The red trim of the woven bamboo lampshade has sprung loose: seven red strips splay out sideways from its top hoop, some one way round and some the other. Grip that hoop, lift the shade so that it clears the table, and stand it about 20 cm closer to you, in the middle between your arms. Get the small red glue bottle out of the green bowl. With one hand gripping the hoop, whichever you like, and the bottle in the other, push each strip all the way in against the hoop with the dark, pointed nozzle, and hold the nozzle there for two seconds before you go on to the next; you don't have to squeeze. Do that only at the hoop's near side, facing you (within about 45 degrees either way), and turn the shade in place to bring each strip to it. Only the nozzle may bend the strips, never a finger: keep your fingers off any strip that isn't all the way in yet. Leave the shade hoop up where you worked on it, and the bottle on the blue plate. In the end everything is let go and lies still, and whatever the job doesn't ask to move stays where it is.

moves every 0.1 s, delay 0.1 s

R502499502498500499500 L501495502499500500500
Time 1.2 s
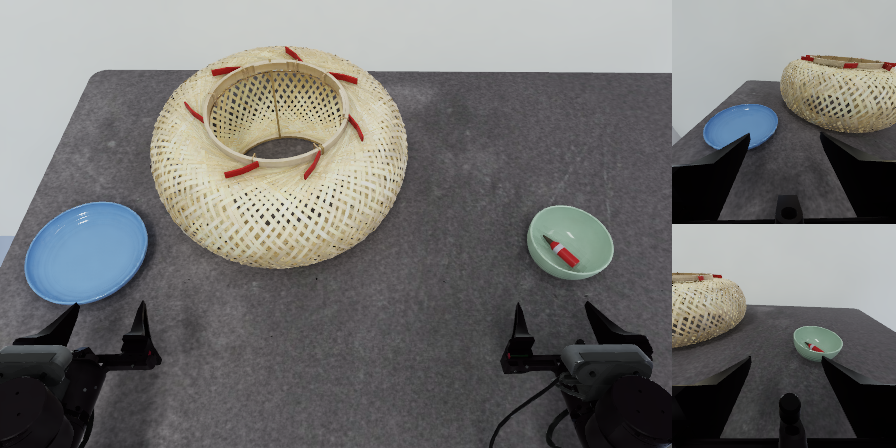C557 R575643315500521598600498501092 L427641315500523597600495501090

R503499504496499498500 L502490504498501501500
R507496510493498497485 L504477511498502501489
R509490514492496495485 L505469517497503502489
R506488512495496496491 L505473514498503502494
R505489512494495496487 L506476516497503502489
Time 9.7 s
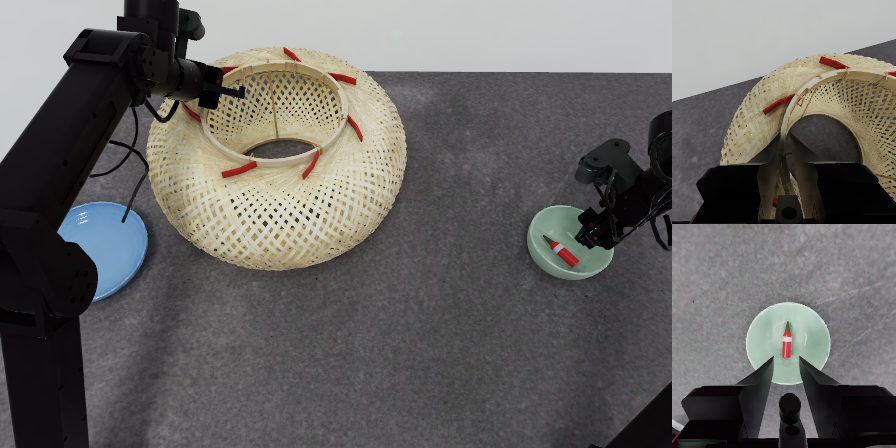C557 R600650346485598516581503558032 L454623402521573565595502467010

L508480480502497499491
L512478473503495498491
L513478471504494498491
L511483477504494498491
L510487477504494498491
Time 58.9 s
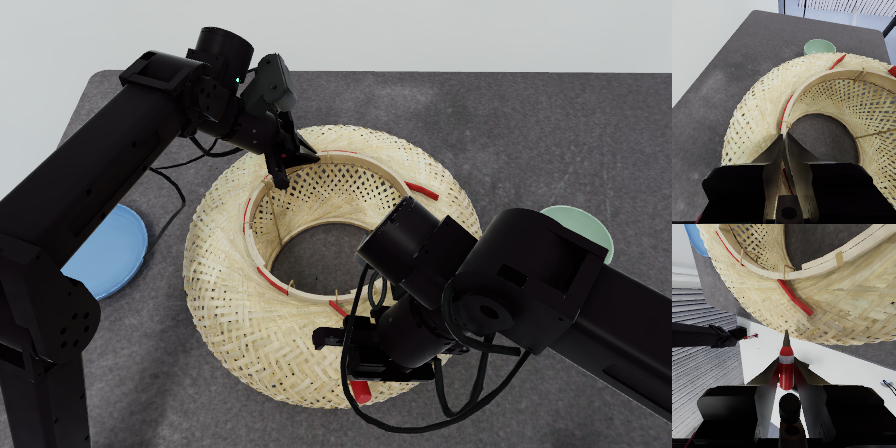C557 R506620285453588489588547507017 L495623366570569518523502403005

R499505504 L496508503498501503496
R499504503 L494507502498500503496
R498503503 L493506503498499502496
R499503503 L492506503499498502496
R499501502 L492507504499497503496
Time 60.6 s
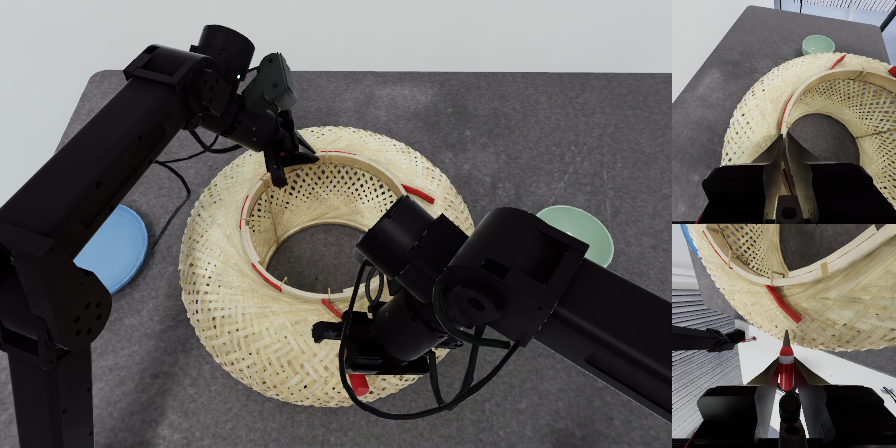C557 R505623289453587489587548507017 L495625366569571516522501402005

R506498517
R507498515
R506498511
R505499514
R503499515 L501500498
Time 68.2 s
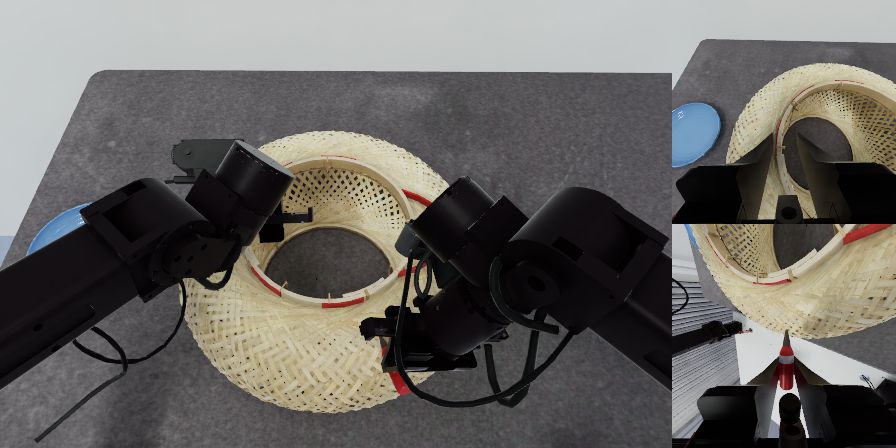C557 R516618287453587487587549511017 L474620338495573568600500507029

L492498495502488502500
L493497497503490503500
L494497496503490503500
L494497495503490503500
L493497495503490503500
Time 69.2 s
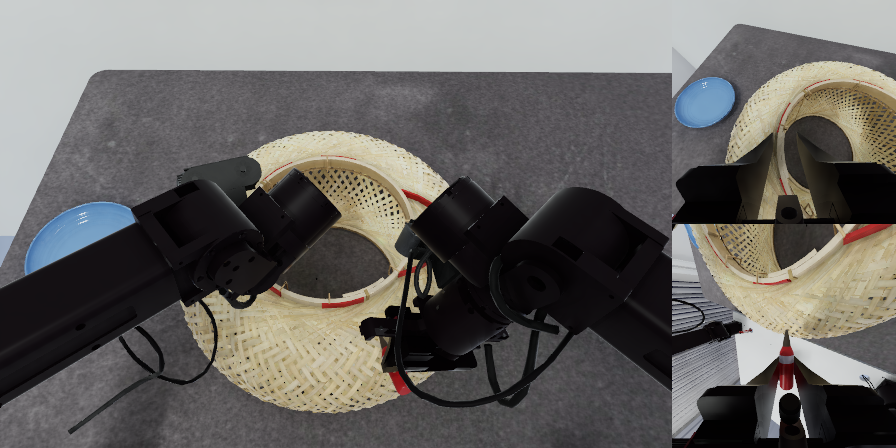C557 R516618287453587487587549511017 L474620332480574565596500530029

L495496503504499503500
L495496503504499503500
L495495503504499503500
L496496503503499502500
L498497501
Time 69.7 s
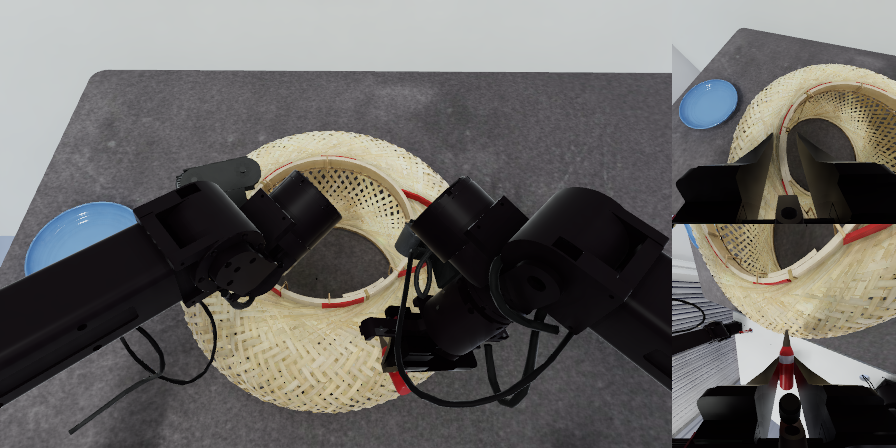C557 R516618287453587487587549511017 L473620332477572566595501531029

hold
hold
hold
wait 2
L500503499
L500506497
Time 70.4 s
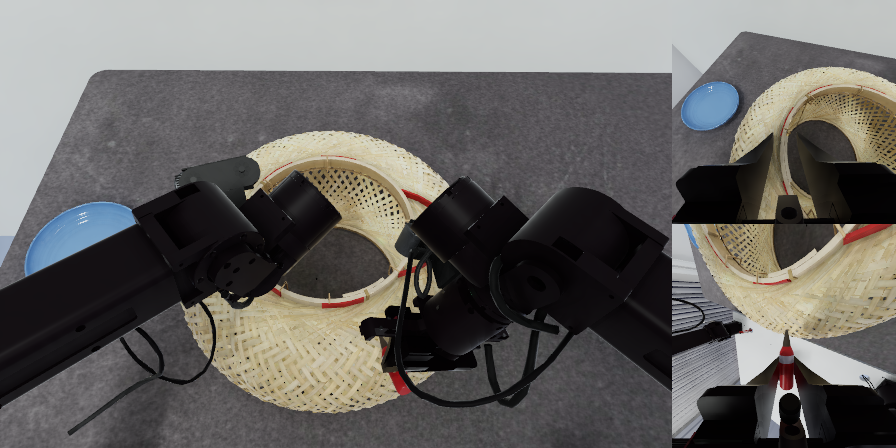C557 R516618287453587486587549511017 L473619332477571567595502531029

L501508497
L501508497
L501507498
L501506499
L501506499
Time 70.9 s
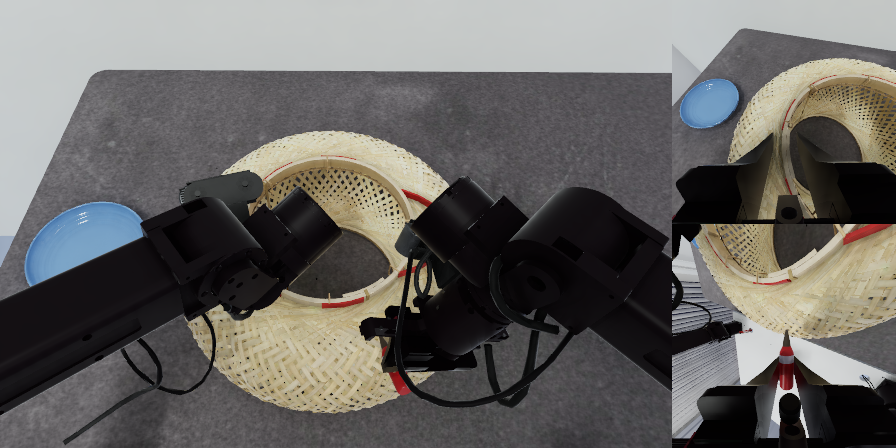C557 R516618287453587486587549511017 L473623331477571566595503530029

L501507499
L501505500
L501502501
hold
hold
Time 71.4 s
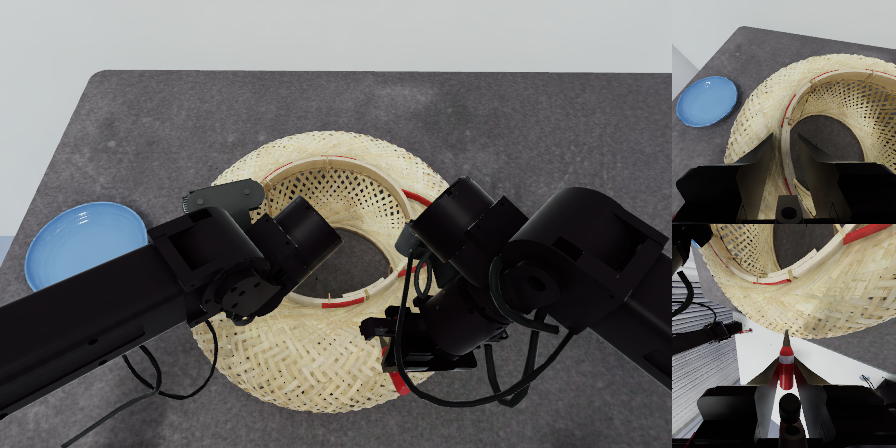C557 R516618287453587486587549511017 L473625331477571567595503530029

hold
L500500500500500500470
L500500500500500500470
L500500500500500500485
L500500500500500500494
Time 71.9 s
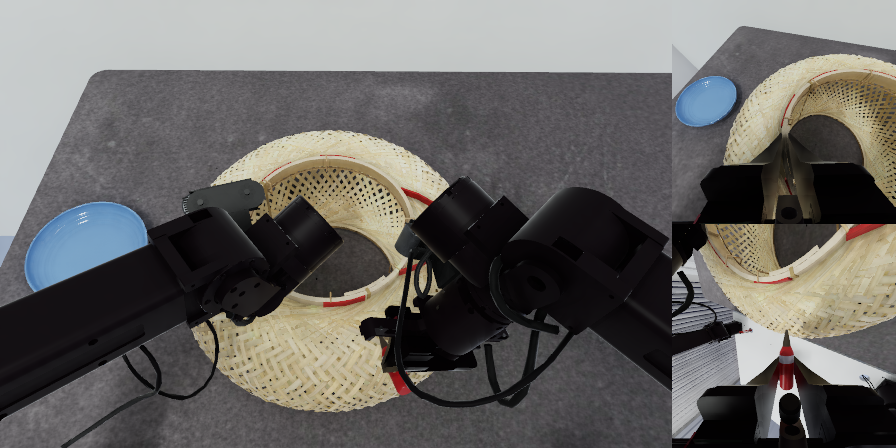C557 R516618287453587486587549511017 L473625330477571567595502530007

L500500500500500500494
L499500500500500500494
L499500501
hold
L500500500
hold
L499500503500501500494
L499499505500504500494
L500498510500510500494
L500497514500514500494
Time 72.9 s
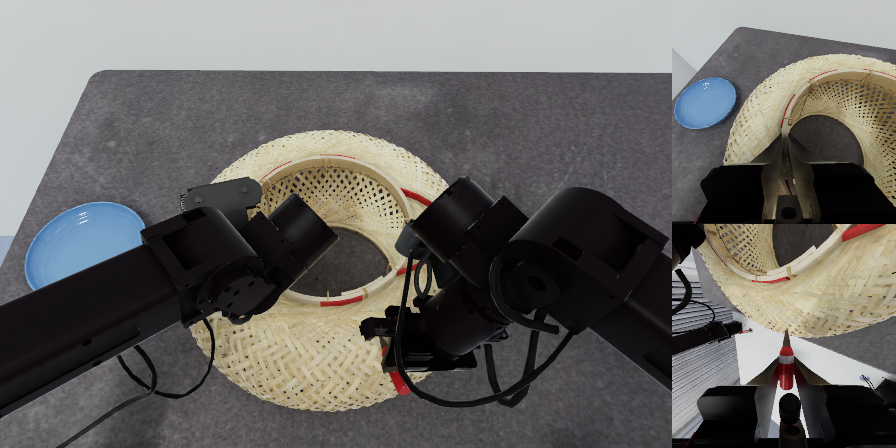C557 R516618287453587486587549511017 L472625332480571568596503526007

L503497519500519500494
L506497521500523499494
L509497521500526499494
L512497520500527499494
R499502501 L515497519500526499494
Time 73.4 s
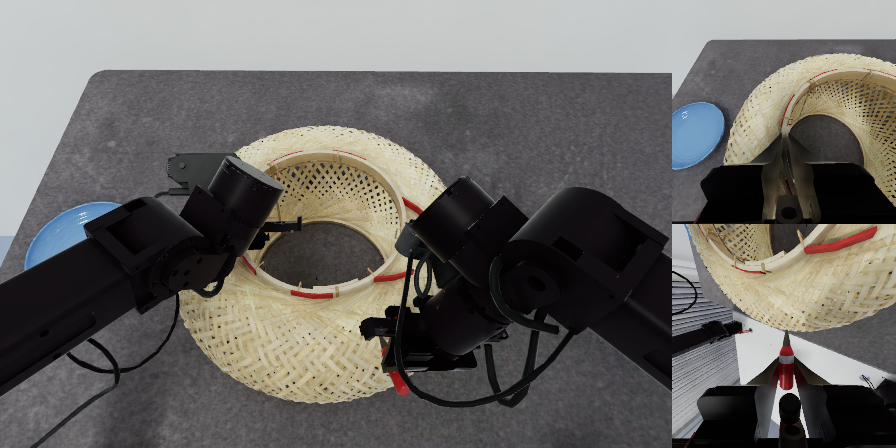C557 R516618287453587486587549511017 L470625342499571570600503498007

R499503502 L516497516500524498494
R499503502 L515497512500519498494
R499504503 L515498510500517498494
R499505504 L515498508500515497494
R498505504 L514498507500514497494
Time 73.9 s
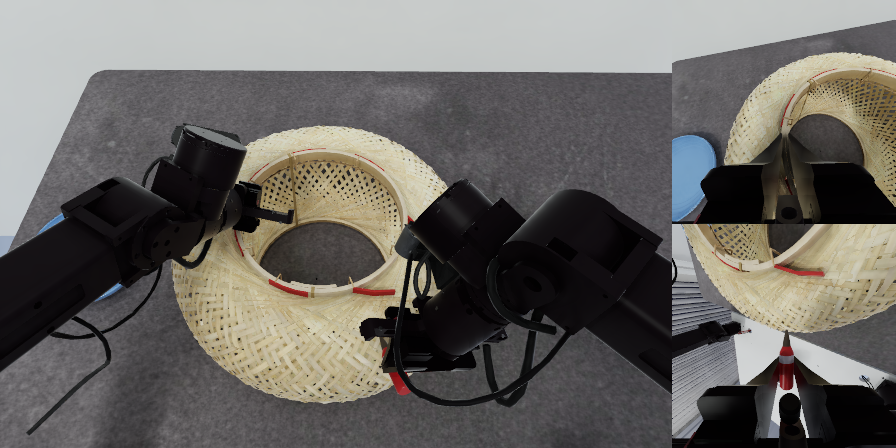C557 R516620287453587486587548510017 L471625349515572568597504474007

R498504503 L514498506500513497494
R498504503 L514498505500512497494
R498505504 L513498504500511497494
R498504504 L512498502500509497494
R498503503 L511498500500506497494
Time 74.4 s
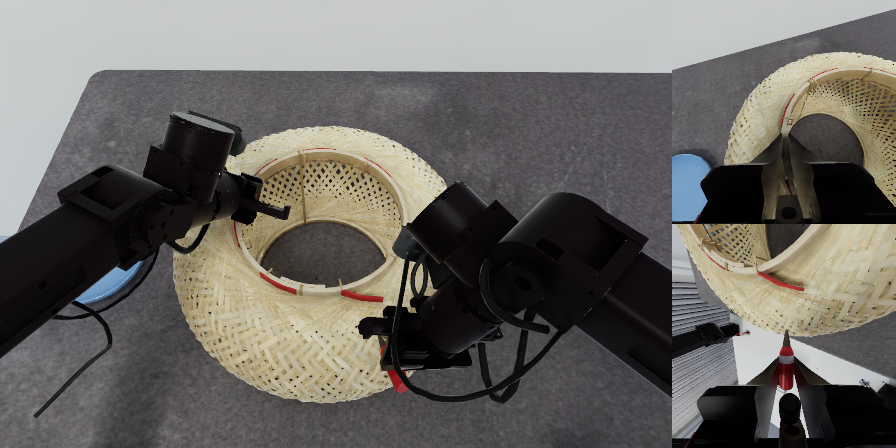C557 R516622288453587486587548510017 L472625352523572566593504464007

R498502502 L511497498500505497494
L511497498500504497494
L511498498500504497494
L510498498500504497494
L508498499500503498494
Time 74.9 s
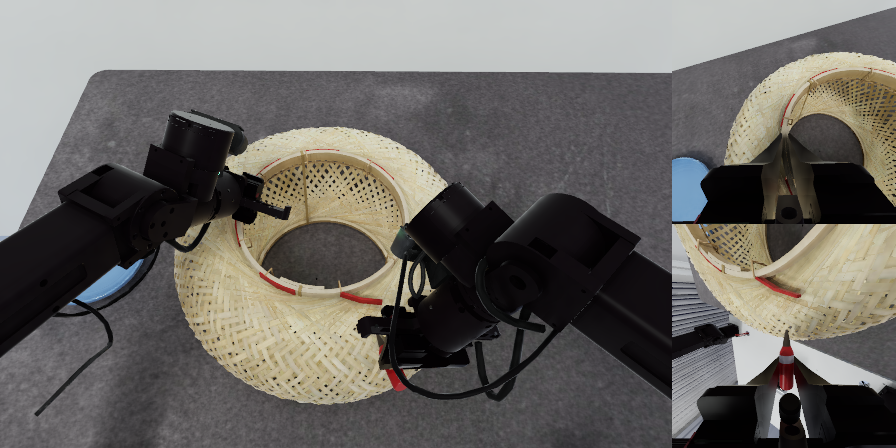C557 R515623289453587486587548511017 L474625352525572565592503461007

L505497500
L502497501
L501498501
hold
L500498501
L500498501
hold
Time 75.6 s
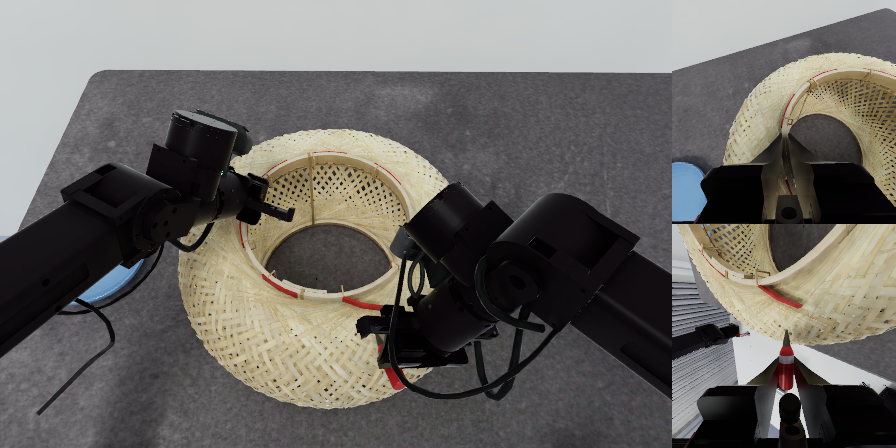C557 R515623289453587486587549511017 L475625351527572564591502460007

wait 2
R500500503
R499499506
R499498513500499500490
R500498517
R501498519
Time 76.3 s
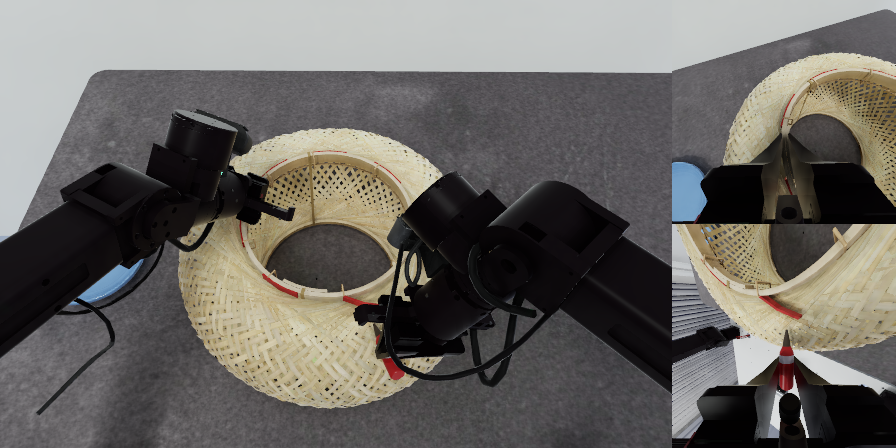C557 R515623294453587486587549511017 L475625352527572564592502460007

R501498517499499499490
R501498513
R501498511
R500498511 L502502498
R499498512 L502502497
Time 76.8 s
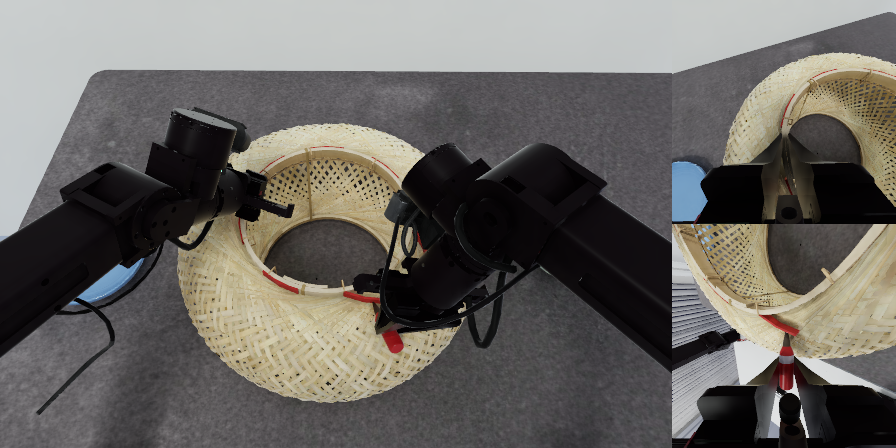C557 R515622299454587483587548510017 L474624352525571566592503462007

R498498512 L502502497
R498498511 L503502497
R497499511 L502502498
R498500508 L502501499
R499500506 L501501499
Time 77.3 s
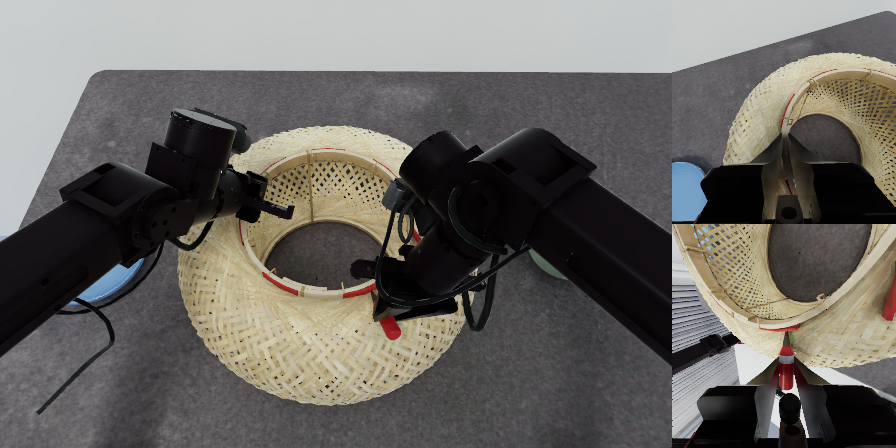C557 R514622302454587483587548510017 L475624352526571565592502460007

R499500505
R499501504
R499501504
R499500505
R499500505
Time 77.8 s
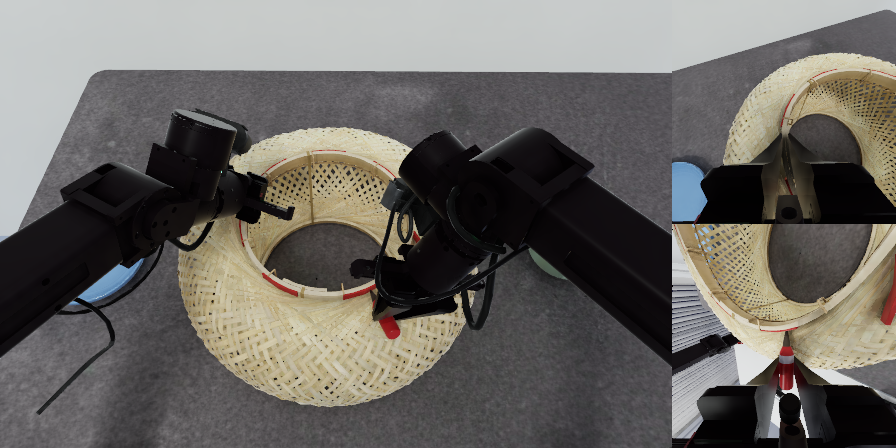C557 R514623303454587483587548510017 L475625352526571565592502460007

R499500505
R499500504
R499500504
R499500504
R499499503
R499499502
R499499502
R499499502
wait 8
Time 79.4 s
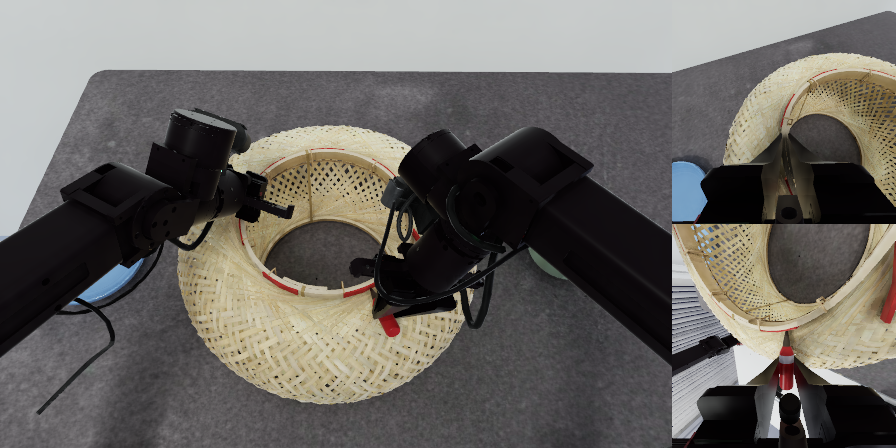C557 R514623303454587484587548511017 L475625352526571565592502461007

hold
R500499499
R501499497
R504497490 L502500500500502499494
R507496482 L502500501500503500494
R510493472 L502500505500507501494
R513492465497500499490 L500500511501509502494
R513494464495500498490 L500501517502512503494
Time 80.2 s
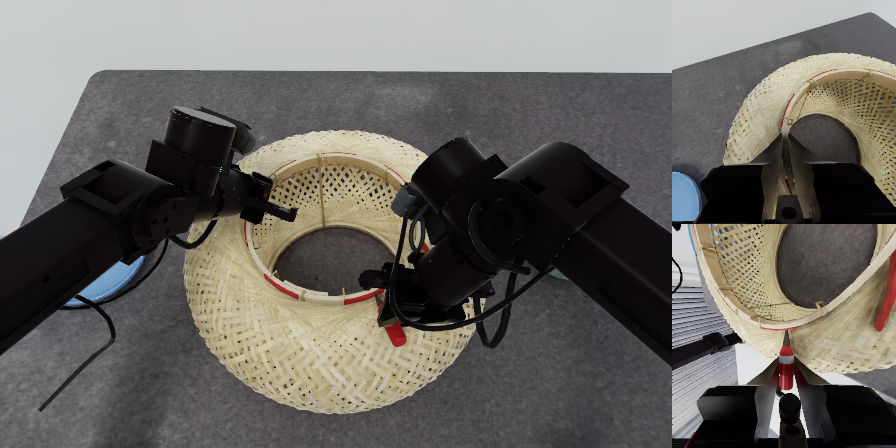C557 R516618298450586490585551514017 L479625351537572559586498449007

R513498464493500496490 L499498524504513503494
R511502471492500495490 L501497526505515503494
R510504478492500495490 L503498525504516503494
R510505483493499495490 L504499522503516503494
R509506484493499495490 L504501521503516503494
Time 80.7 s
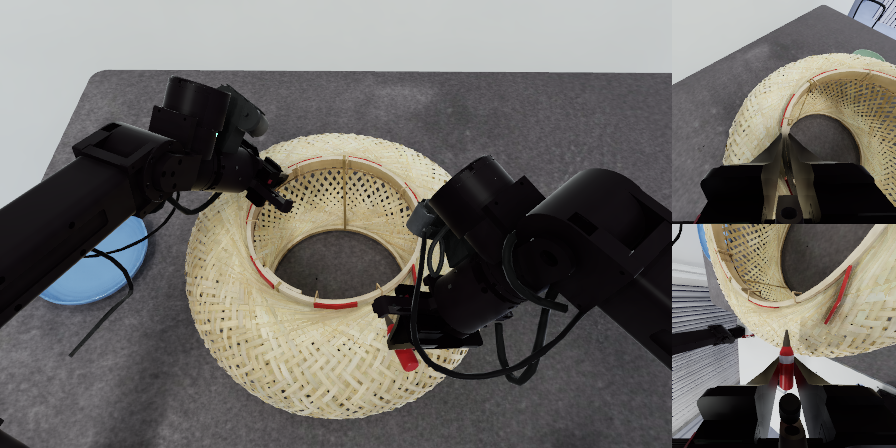C557 R517616292449586490585552513017 L485624358555571545565498424007

R508508486493499495490 L504503519503515503494
R508509487493499495490 L503504516502513504494
R508508487494499496490 L500505514501509504494
R507510488494499496490 L497505512501506504494
R506512489494499496490 L495506511501503503494
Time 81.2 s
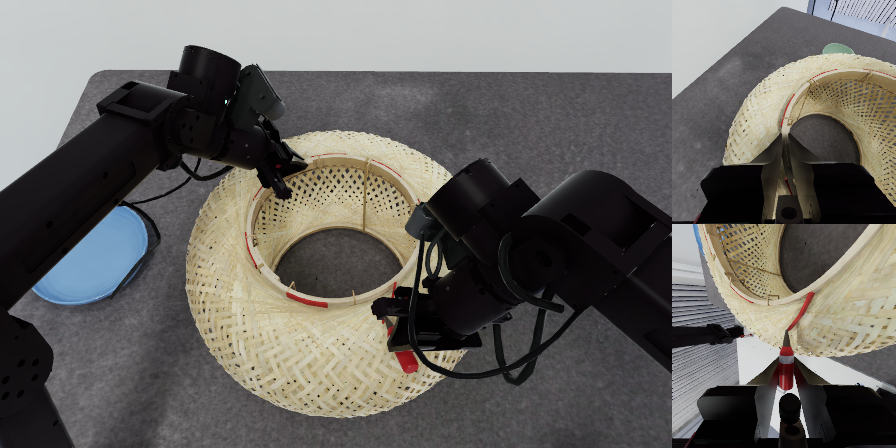C557 R517618292450586489585551513017 L491624362565570530543499410007

R506512490494499496490 L494506511501502503494
R507510489494499496490 L493506511501500503494
R507510489494499496490 L491506511501498504494
R506511489494499496490 L491506510501497504494
R506510489494499496490 L490505510501497504494
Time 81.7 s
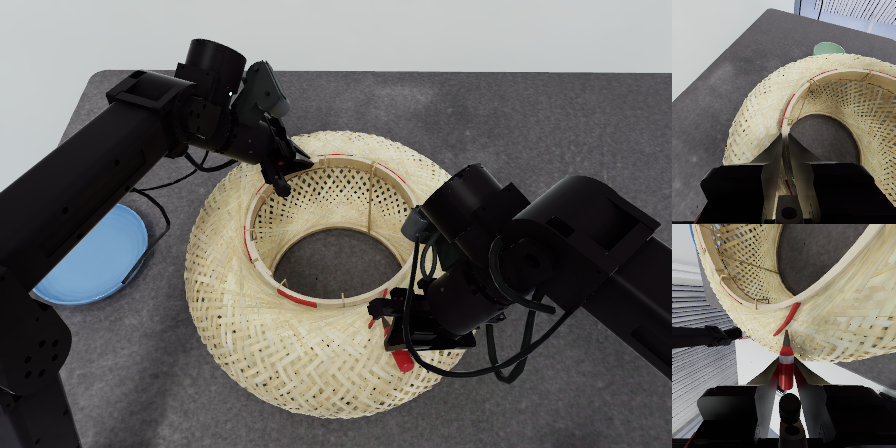C557 R517621293450586489585551513017 L493624363567569526536500407007

R507507488494499496490 L490506510500496503494
R508505487494499496490 L490506509500495503494
R508505487494499496490 L489506510500495504494
R508505486494499496490 L491505509500495504494
R508505486494499496490 L494503506500497502494
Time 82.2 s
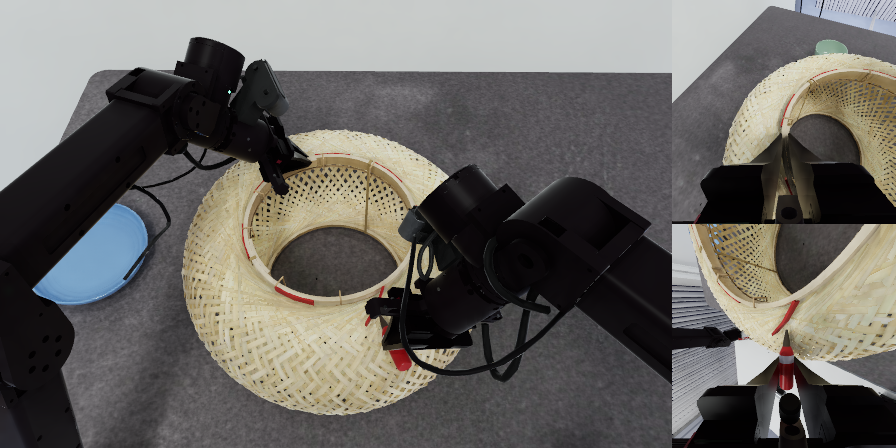C557 R517622293451586488586550512017 L491625365565571527538501407007

R507503489495499497490 L497502502
R504502493497499498490
R502501495
R500500497
hold
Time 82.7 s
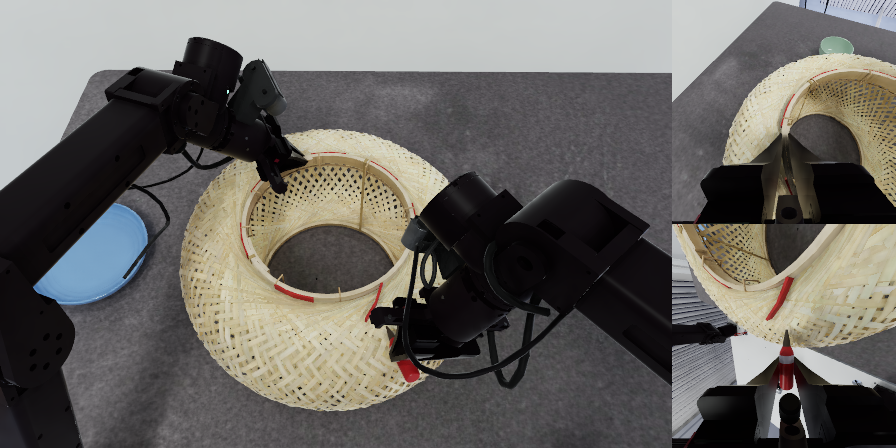C557 R519623291454587485587548511017 L490625365565571528539500408007

hold
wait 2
R498500503
R496499505
R492499509
R488499512
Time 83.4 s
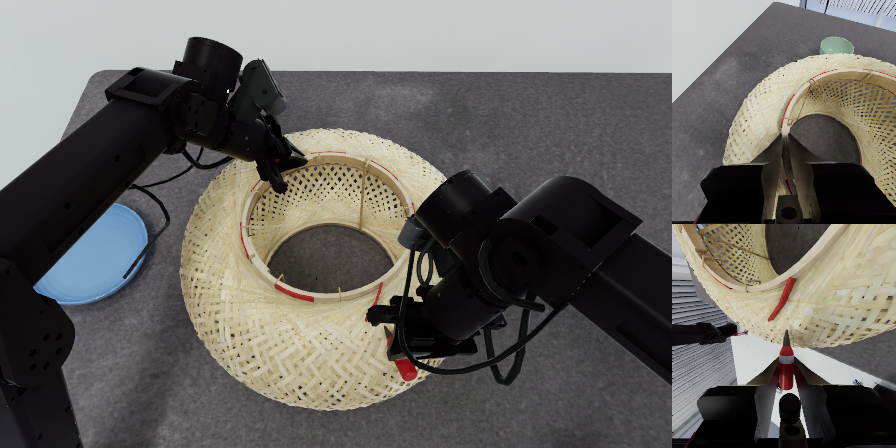C557 R517623292454587484587548511017 L490625365565571528539501408007

R485498514
R485498514
R488499511
R490498511
R491498511 L502500499
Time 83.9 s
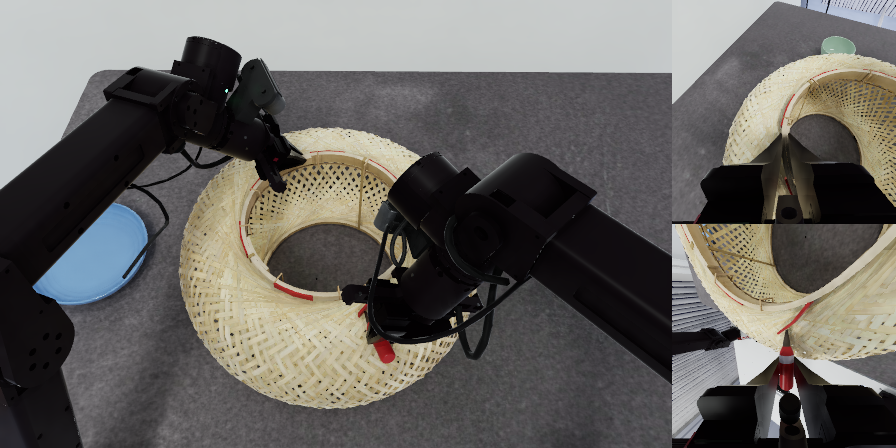C557 R512622296455587482587547511017 L490625366564571529540501408007

R492498511 L502500498
R493498510 L501500498
R494498511 L501500498
R494499511
R496499509 L501500498
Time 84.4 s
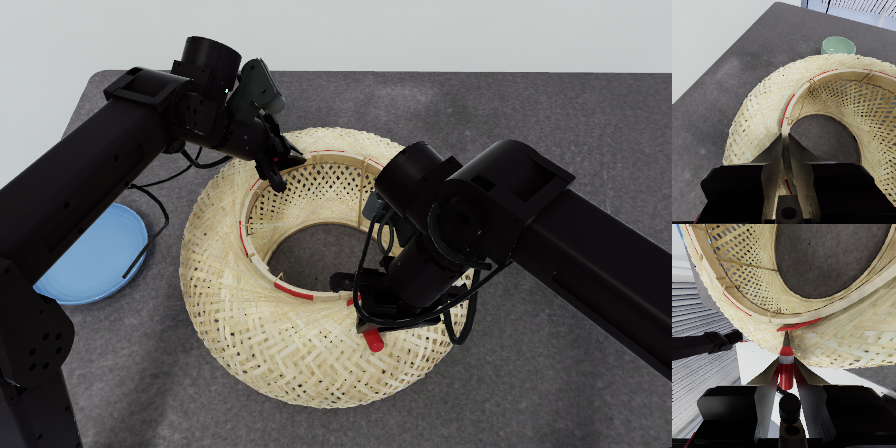C557 R509622299455587482587548511017 L490625366564571529540501408007

R498500507
R498501506
R498501506
R498501506
R499501506
R499501505
R499501504
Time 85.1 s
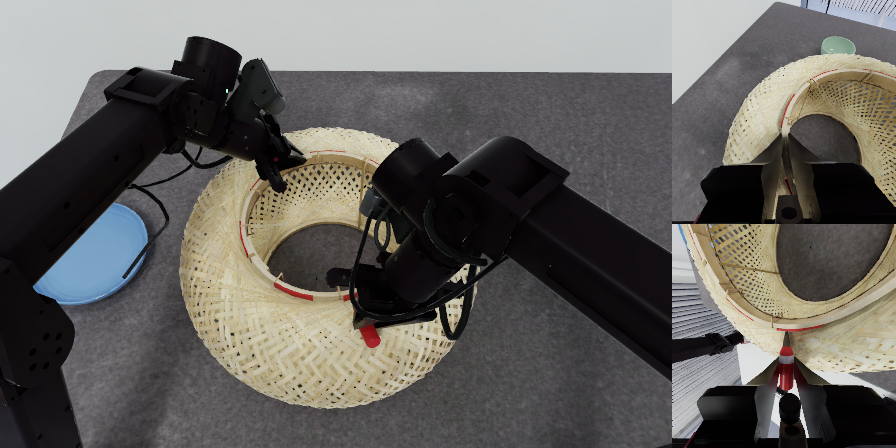C557 R509622300454587483587548511017 L490625366564571529540501408007

R500501503
R500501503
R500501503
R499500503
R499500503
R500500502
R500500502
R500500502
R500500502
R500500502
R500500502
R500500502
R500500502
R500500502
hold
R500500502
R500500502
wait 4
R500500500
R501500498
R502498493501500501490
R503495488
R504492484501500504490
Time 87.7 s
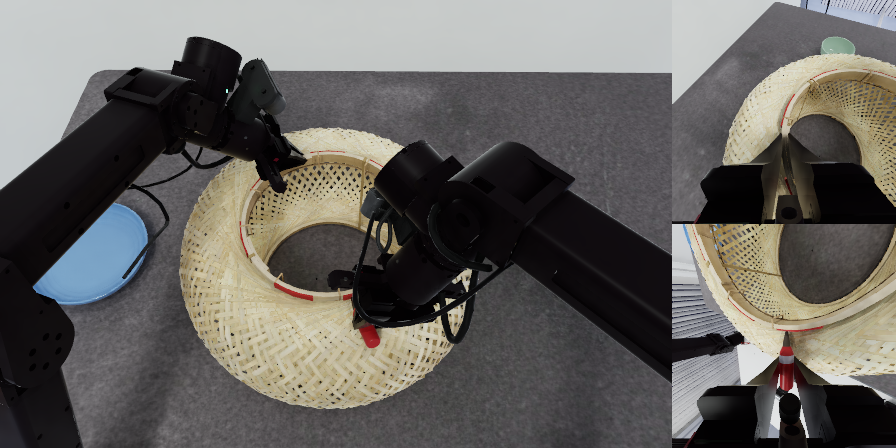C557 R509622299452587485586550513017 L491625365565571527539500408007

R504490483502500506490 L499500503
R502488487502499509490 L497499505502498502494
R500489488501498510490 L497500506502498501494
R499490488501498512490 L496500506502498501524
R497489487502497513490 L496499506502498501524
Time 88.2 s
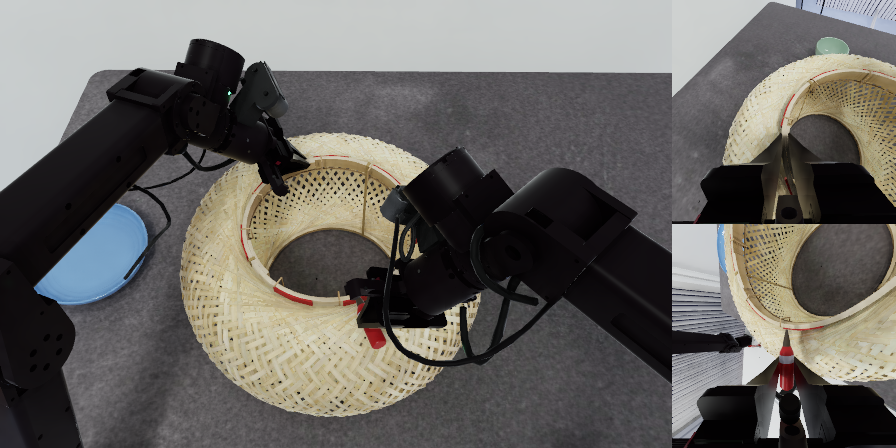C557 R509617299440580497578559519017 L492625364566570525537498407013

R496488488503497513490 L494497506502497502517
R496488488503497513490 L492495504502498503500
R495489488503497514490 L489487497501498501500
R495489489503498514490 L486480492499498500500
R494489489503498513490 L487475484497497496500
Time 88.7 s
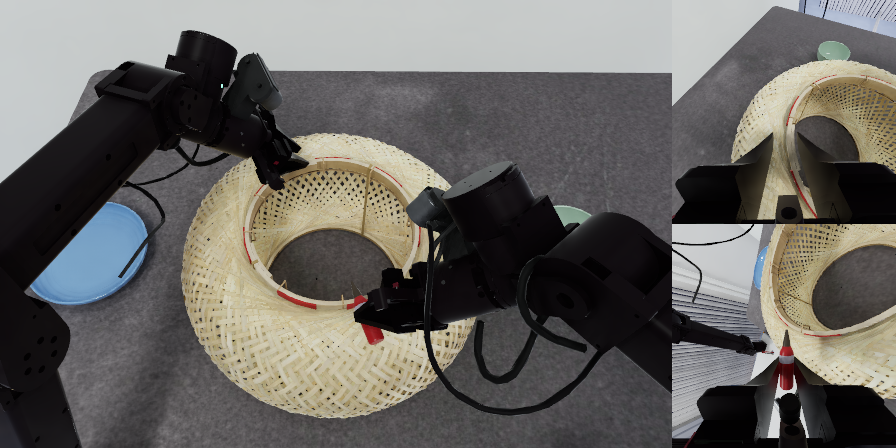C557 R508611299424565508564571529017 L488619364566570529540500408030

R494491490503498512490 L490476476495497493500
R495494489501498510490 L493482479495497494500
R495495489500498509490 L495485476494497493505
R495495488500497509490 L495488470492496491505
R495494488501497509490 L496485468493496489500
